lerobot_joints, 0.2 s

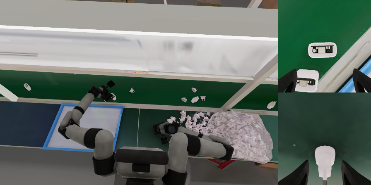R joints -23 66 -65 -128 -104 -31 -43, 306 -117 20, 36 13 -93, -34 94 0, 41. L joints -35 53 -38 -90 26 43 -38, 519 276 96, 30 -31 -90, -71 -70 0, 71. Camera -83 1 1221, 49 3 -87, 6 -100 0
{"right_j1.pos": -22.9, "right_j2.pos": 65.9, "right_j3.pos": -65.2, "right_j4.pos": -128.5, "right_j5.pos": -104.4, "right_j6.pos": -30.7, "right_j7.pos": -43.0, "right_grip.pos": 46, "left_j1.pos": -34.9, "left_j2.pos": 52.8, "left_j3.pos": -38.3, "left_j4.pos": -90.5, "left_j5.pos": 25.9, "left_j6.pos": 42.6, "left_j7.pos": -38.0, "left_grip.pos": 79}

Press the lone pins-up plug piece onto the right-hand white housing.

{"right_j1.pos": -22.9, "right_j2.pos": 65.9, "right_j3.pos": -65.2, "right_j4.pos": -128.5, "right_j5.pos": -104.4, "right_j6.pos": -30.7, "right_j7.pos": -43.0, "right_grip.pos": 45, "left_j1.pos": -34.6, "left_j2.pos": 52.0, "left_j3.pos": -37.7, "left_j4.pos": -89.2, "left_j5.pos": 25.5, "left_j6.pos": 41.9, "left_j7.pos": -38.0, "left_grip.pos": 78}
